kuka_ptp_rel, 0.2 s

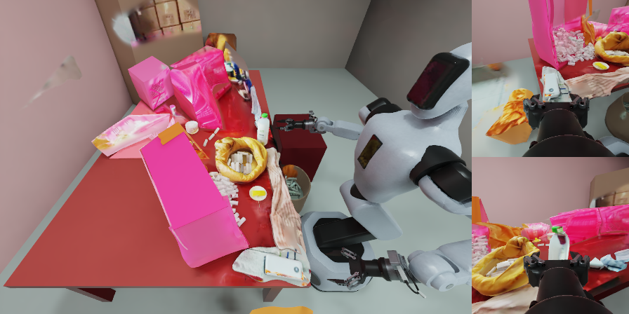R joints -105 73 72 119 41 -12 -12, 364 -538 191, 94 -27 -19, -29 -95 -7, 90. L joints 122 -70 -72 -137 -26 30 28, 296 335 141, 77 -21 -60, -27 -96 -2, 90. Camera 650 560 948, 0 -72 -70, -100 0 0

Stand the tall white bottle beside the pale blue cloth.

R: PTP_REL {A1 1.16, A2 0.14, A3 -0.28, A4 -0.77, A5 -0.12, A6 0.94, A7 0.74}
